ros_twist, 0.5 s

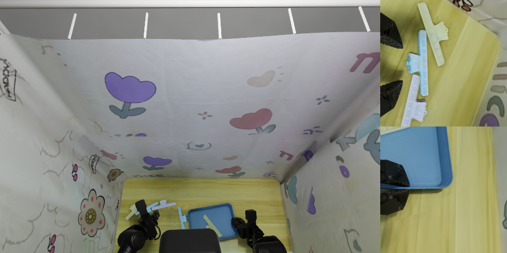R 275 -257 23, 51 28 -82, 17 -96 -22, 2. L 294 232 55, 38 18 -91, 42 -91 0, 55. Camera 76 -12 1446, 50 1 -87, 0 -100 -1

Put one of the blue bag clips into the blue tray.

right_twist: {linear: {x: 0.000, y: 0.000, z: 0.000}, angular: {x: 0.00, y: 0.00, z: 0.00}}
right_gripper: {position: 0.000}
left_twist: {linear: {x: 0.009, y: 0.011, z: -0.011}, angular: {x: 0.00, y: 0.00, z: 0.06}}
left_gripper: {position: 0.055}
